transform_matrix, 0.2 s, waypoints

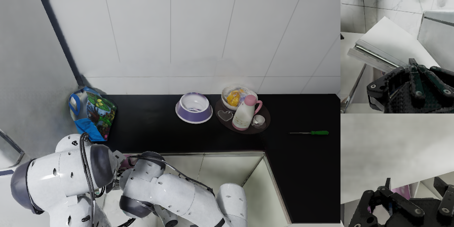R 400 -4 158, 89 7 -46, -45 -4 -89, 87. L 380 243 341, 18 4 -98, 4 100 5, 0. Camera -137 21 1389, 66 -12 -74, -18 -98 0
right matrix: 0.075 -0.455 0.887 0.400 -0.997 -0.037 0.066 -0.004 0.003 -0.890 -0.456 0.158; gripper: 0.087
left matrix: -0.983 0.041 0.176 0.380 0.050 0.998 0.045 0.243 -0.174 0.053 -0.983 0.341; gripper: 0.000

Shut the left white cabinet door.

right matrix: 0.074 -0.455 0.887 0.400 -0.997 -0.036 0.064 -0.004 0.003 -0.890 -0.457 0.158; gripper: 0.088
left matrix: -0.980 0.070 0.188 0.401 0.077 0.997 0.027 0.224 -0.186 0.041 -0.982 0.339
